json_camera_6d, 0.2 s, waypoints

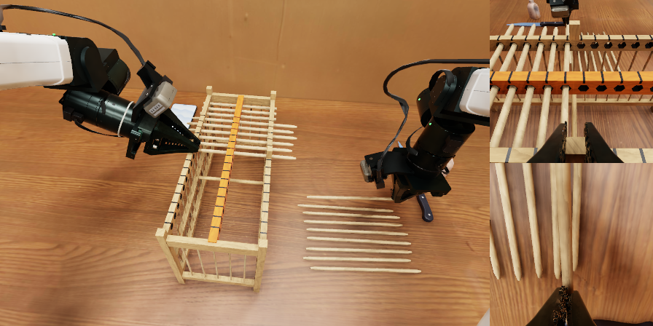R 313 67 559, -2 68 73, 1 -73 68, 5. L -92 -33 472, 90 36 26, -11 75 -65, 12. Camera 523, 2 -66 -75
{"right": {"position": [0.313, 0.067, 0.559], "rotation": [-1.000, -0.023, -0.005, 0.013, -0.733, 0.680], "gripper": 0.005}, "left": {"position": [-0.092, -0.033, 0.472], "rotation": [0.424, -0.560, -0.711, -0.110, 0.748, -0.654], "gripper": 0.012}}

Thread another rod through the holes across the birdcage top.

{"right": {"position": [0.298, 0.027, 0.490], "rotation": [-0.997, -0.061, 0.043, 0.074, -0.765, 0.640], "gripper": 0.000}, "left": {"position": [-0.092, -0.029, 0.478], "rotation": [0.433, -0.567, -0.701, -0.114, 0.736, -0.667], "gripper": 0.000}}
